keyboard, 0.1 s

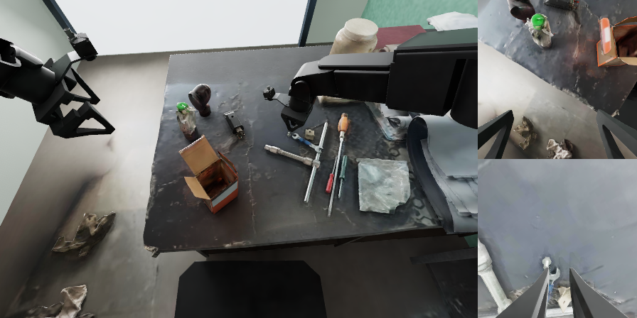R 156 514 417, 0 100 0, 50 0 87, 22. L -274 304 282, 34 91 24, 58 0 -82, 91. Base. Camera 548, -2 86 50, 100 2 0

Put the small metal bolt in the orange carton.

R> a1 s3
